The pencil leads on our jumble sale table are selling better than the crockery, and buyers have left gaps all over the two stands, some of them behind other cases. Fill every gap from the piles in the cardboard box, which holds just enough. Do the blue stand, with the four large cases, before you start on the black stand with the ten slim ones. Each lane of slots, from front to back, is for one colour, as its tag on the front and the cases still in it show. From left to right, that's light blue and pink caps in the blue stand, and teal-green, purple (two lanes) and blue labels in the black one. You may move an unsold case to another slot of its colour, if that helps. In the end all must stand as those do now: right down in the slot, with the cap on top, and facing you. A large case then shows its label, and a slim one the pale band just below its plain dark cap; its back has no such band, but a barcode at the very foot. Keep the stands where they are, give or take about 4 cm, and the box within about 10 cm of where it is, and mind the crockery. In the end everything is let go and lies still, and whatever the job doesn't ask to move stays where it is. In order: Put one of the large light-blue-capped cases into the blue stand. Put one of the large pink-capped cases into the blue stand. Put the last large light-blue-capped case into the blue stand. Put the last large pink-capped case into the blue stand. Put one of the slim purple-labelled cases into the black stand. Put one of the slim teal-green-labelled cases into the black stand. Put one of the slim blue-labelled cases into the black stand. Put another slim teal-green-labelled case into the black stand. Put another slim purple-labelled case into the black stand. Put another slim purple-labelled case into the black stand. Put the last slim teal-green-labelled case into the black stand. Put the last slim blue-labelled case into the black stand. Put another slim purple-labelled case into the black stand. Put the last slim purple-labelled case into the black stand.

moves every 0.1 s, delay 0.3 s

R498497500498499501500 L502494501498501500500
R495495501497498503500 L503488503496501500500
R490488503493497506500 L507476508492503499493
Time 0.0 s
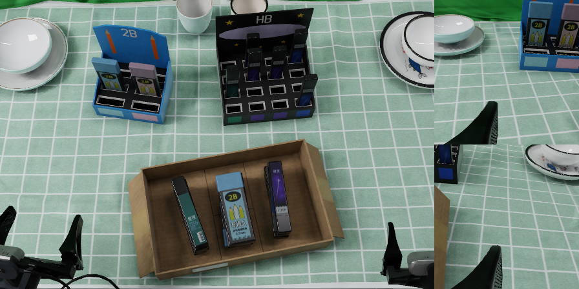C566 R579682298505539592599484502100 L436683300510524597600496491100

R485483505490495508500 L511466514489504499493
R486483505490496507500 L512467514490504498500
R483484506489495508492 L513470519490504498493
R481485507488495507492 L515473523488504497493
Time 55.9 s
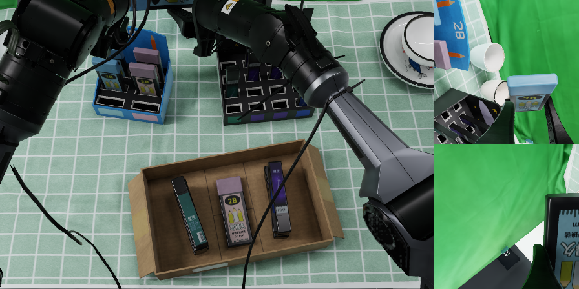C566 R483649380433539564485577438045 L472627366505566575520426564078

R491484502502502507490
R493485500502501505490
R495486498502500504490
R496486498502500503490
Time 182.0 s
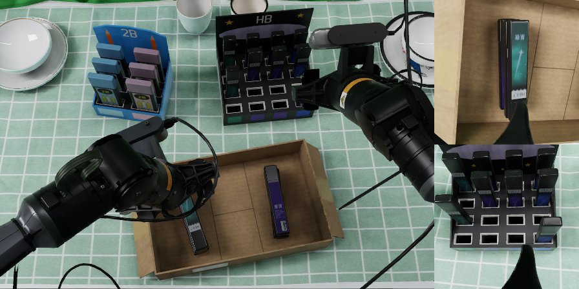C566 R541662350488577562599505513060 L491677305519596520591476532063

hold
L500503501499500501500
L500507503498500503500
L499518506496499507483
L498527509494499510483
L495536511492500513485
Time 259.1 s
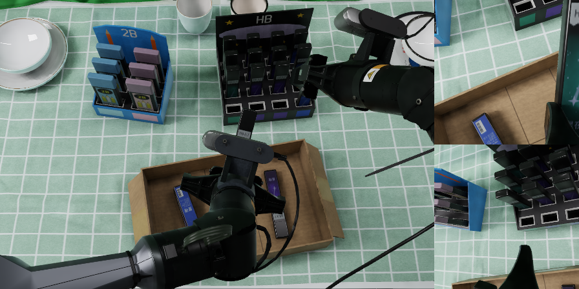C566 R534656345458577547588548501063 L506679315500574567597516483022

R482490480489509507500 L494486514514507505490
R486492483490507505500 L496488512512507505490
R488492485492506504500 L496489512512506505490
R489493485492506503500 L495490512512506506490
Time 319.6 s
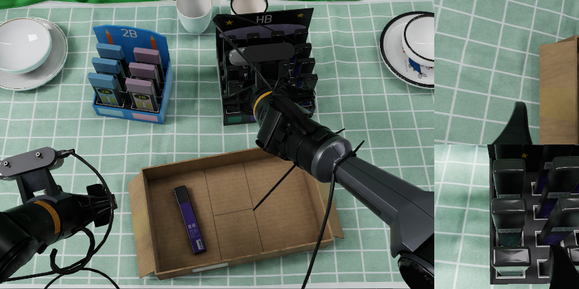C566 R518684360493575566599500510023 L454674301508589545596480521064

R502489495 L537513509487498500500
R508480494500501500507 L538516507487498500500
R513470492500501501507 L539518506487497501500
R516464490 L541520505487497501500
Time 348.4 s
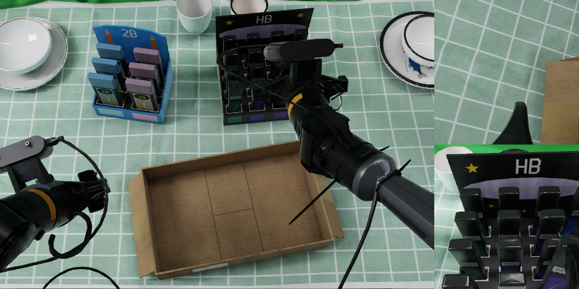C566 R529672363491558581599500511000 L451674305504589546593480530064

R497500502
R497500502
R497500502
R498500501
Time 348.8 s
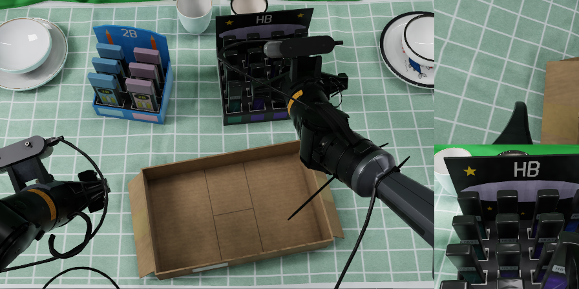C566 R529672364492558581599500510000 L451674305504589546593480530064

hold
hold
hold
R500500500500500500540
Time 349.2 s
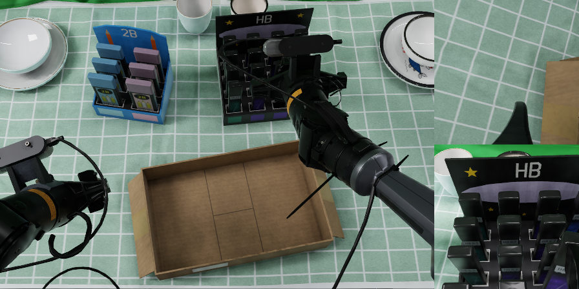C566 R529672364491559581599500510000 L451674305504589546593480530064

R500500500500500500540
R500500500500500500530
R500500500500500500510
hold
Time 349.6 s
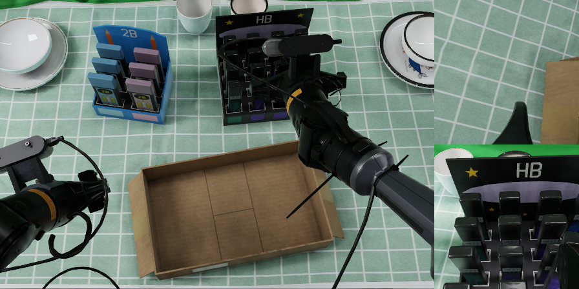C566 R528672364491559581599500511021 L451674305504589546593480530064

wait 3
R500500501499501500500
R500500501497501500500
R501500500493504500500
R502499500490506500500
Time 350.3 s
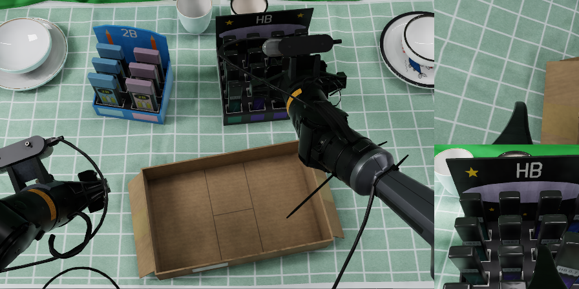C566 R528672364491559580599501511041 L451674305504589546593480530064

R505499500485509499500
R505500499481511499500
R505502497479511499500
R505503496479511499500
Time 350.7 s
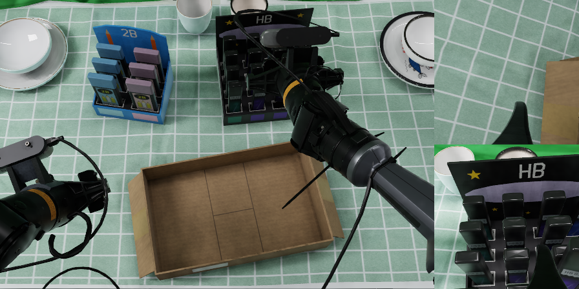C566 R527671365493564577600503507041 L451674305504589546593480530064

R505503496483508499500
R504503496488506499500
R504503496493503499500
R504502497496502499500
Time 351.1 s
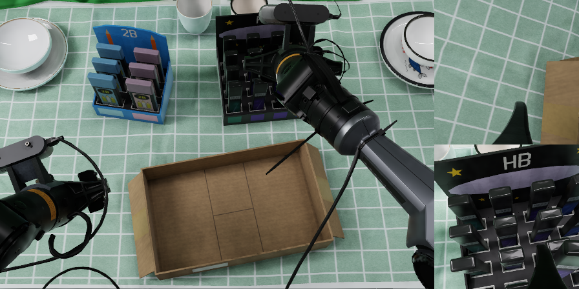C566 R528670366502578562600502494041 L451674305504589546593480530064

R503505500
R503507503
R503510505
R503511507
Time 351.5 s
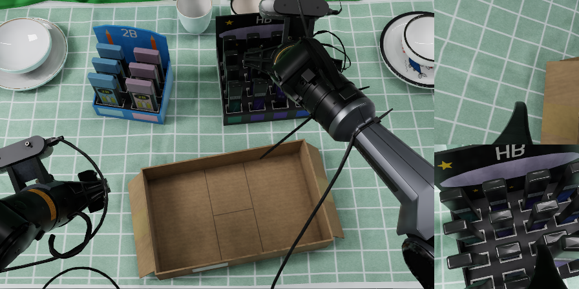C566 R528671365504583556600501491041 L451674305504589546593480530064

R502509507
R501506507
R500503504
R500501503
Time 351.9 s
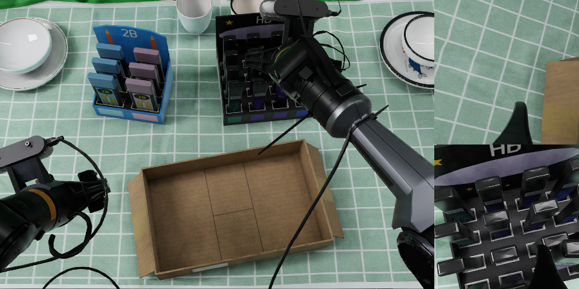C566 R529674366505584554599500490041 L451674305504589546593480530064

hold
hold
hold
hold
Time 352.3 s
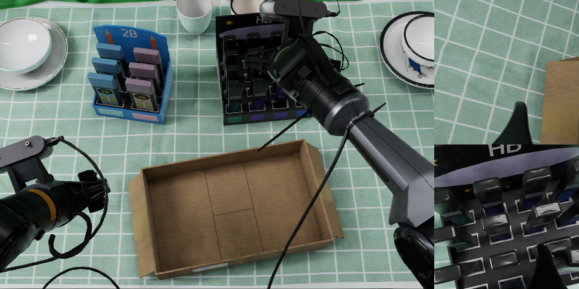C566 R529676367505584554599500490041 L451674305504589546593480530064

R500499501501500500460
R501499501501500500460
R501500500501500500474
R501500500500500500478
R501500499500500500478
R501500499500500500478
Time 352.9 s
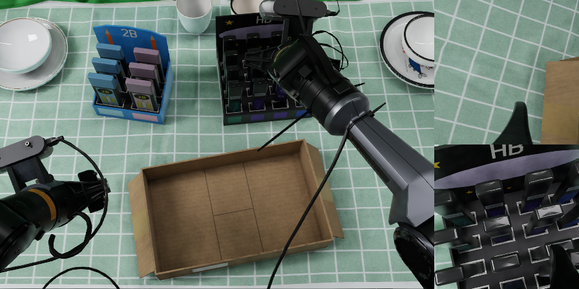C566 R529675368505583555600501490023 L451674305504589546593480530064

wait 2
R501494498
R501489496
R500483492503496499490
R500477488506491499490
R498475485508487499490
R495476485510484499490
R494481488509486500490
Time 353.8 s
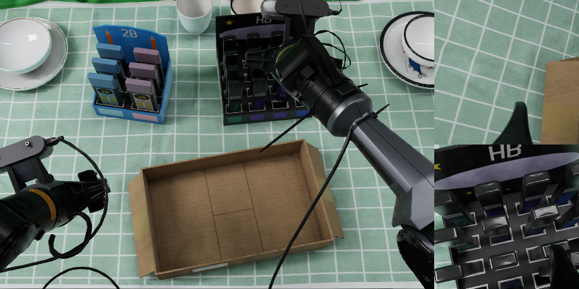C566 R530673367504583556600500492022 L451674305504589546593480530064

R494485492507489500490
R495490496505493500490
R496493498503496500490
R497500499
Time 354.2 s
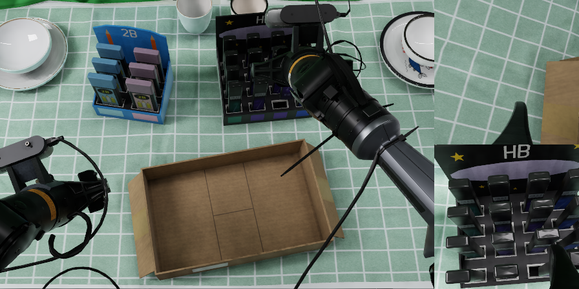C566 R530668362496578563600500506022 L451674305504589546593480530064

R497504500
R497506500
R497503500
R497503500
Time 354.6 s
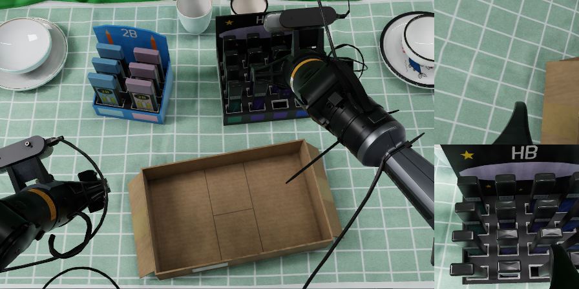C566 R529668362494577564600500510022 L451674305504589546593480530064

R497504500
R497506500
R497507500
R497506500
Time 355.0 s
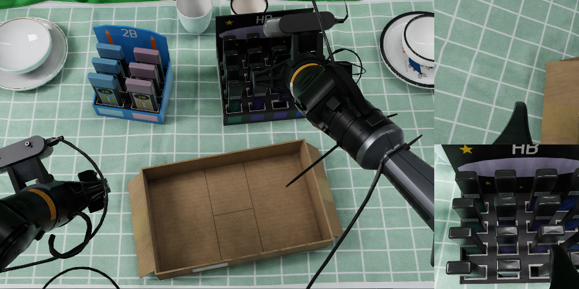C566 R529670362494576565599500510022 L451674305504589546593480530064

R497504501
R497502501
R497501501
R497501500
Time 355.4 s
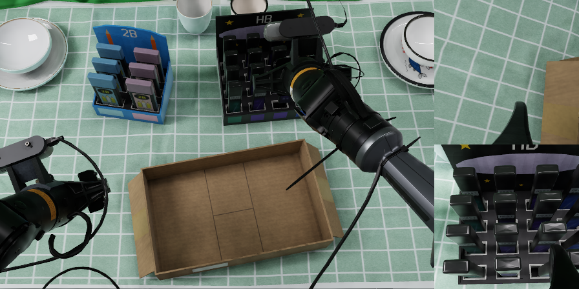C566 R530671361493576565599500510022 L451674305504589546593480530064

R497502500
R497502500
R497501500
hold
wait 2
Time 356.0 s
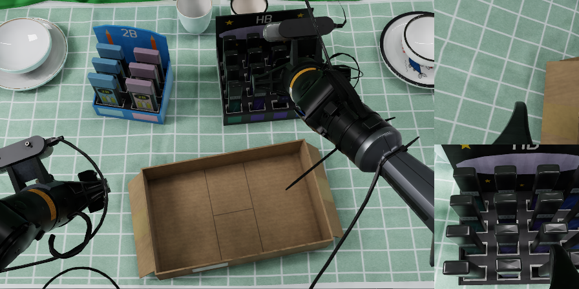C566 R529672362493576565599500510022 L451674305504589546593480530064

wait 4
R499501500
R498503500
R498506500
R498508500
R500508500
R500509499
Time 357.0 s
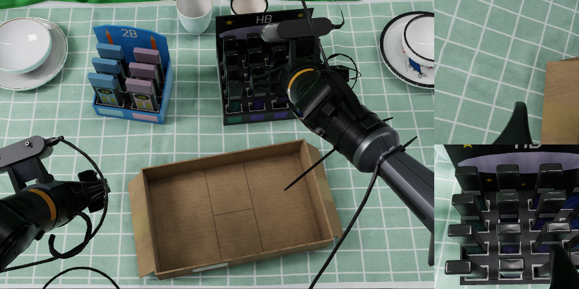C566 R529672362493575565599500510022 L451674305504589546593480530064

R501510499
R501510499
R501511499
R501511499
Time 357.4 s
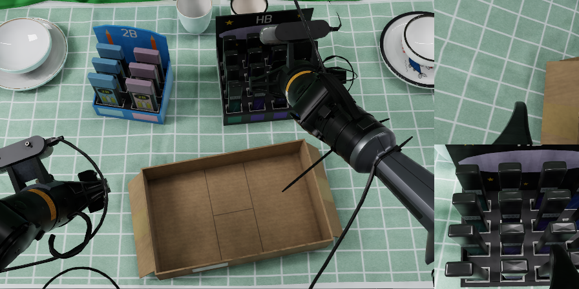C566 R528674362493575566599500510022 L451674305504589546593480530064

R501511499
R501511499
R501512499
R501511499
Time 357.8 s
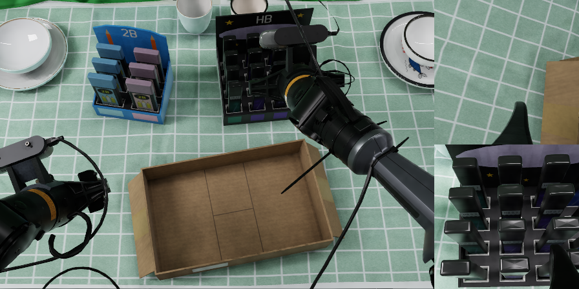C566 R528676362493575566599500510022 L451674305504589546593480530064

R501511499
R501511499
R501510499
R501510499
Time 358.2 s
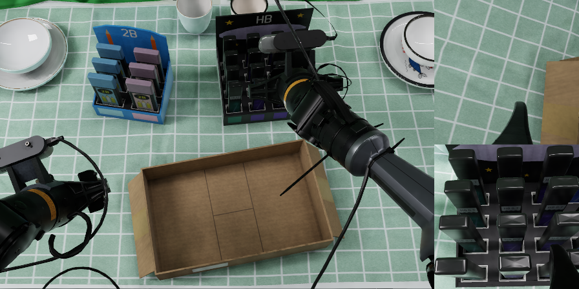C566 R528679362493575566599500510022 L451674305504589546593480530064

R501511499
R501511499
R501508499
R501505499
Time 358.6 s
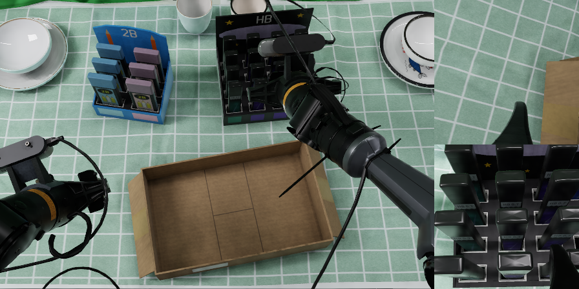C566 R528682362493575566599500510022 L451674305504589546593480530064

R501503498
R501503498
R501502498
R501502499
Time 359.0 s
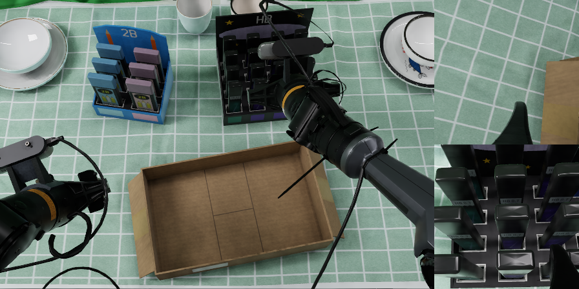C566 R528683362493575566599500510022 L451674305504589546593480530064

hold
hold
hold
R501500500499500500514
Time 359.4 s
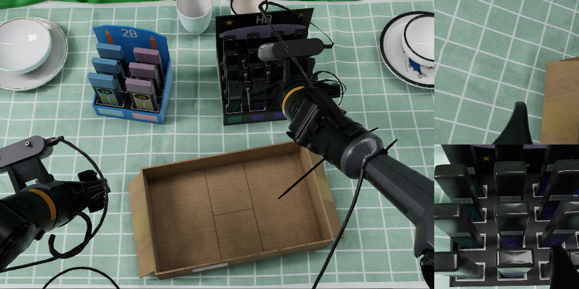C566 R528684362493575565599500510022 L451674305504589546593480530064

R501500500499500500511
R500500500499500500509
hold
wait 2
R501493498
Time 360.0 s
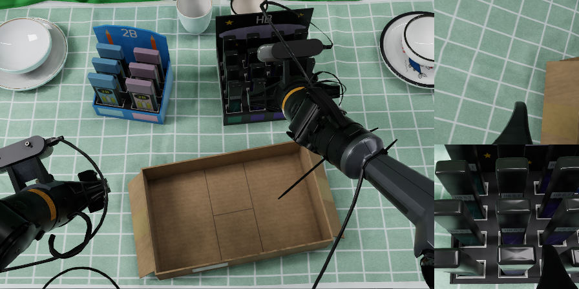C566 R528684361493576565599500511033 L451674305504589546593480530064

R502487495
R512475489499501500509
R522462485498501501509
R533458483496499504525
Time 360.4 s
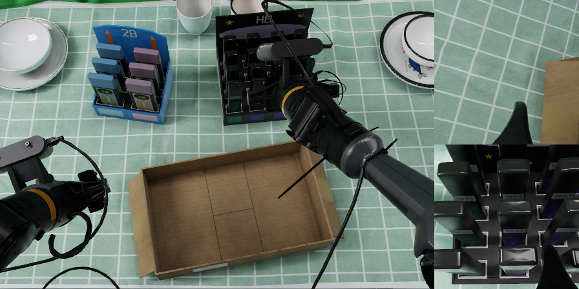C566 R528684361493576564599500511033 L451674305504589546593480530064

R542462483495498506521
R539465483497495508513
R532467482499493509500
R521475485500493507500
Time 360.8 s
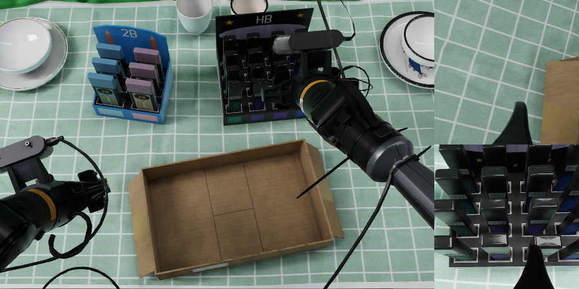C566 R535674357491578562599503511056 L451674305504589546593480530064

R513482488501495505500
R506490492501497503500
R504495495
R503498497
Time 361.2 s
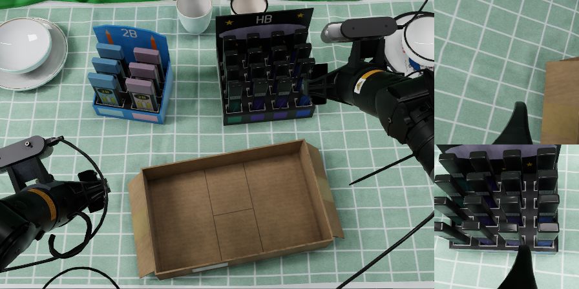C566 R544664353480578559598512517064 L451674305504589546593480530064

R503499497
R503499497
R503498497
R502498498
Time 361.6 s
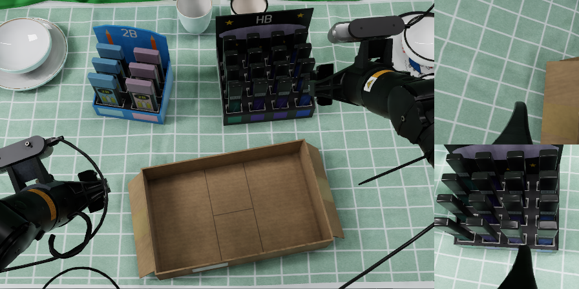C566 R545662352477577559597514520064 L451674305504589546593480530064

R501499499
hold
hold
hold
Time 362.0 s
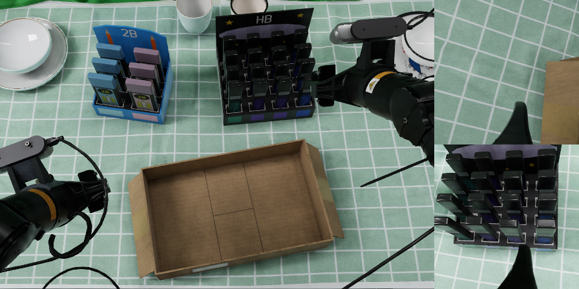C566 R545662352477577560597514519064 L451674305504589546593480530064

hold
hold
hold
hold
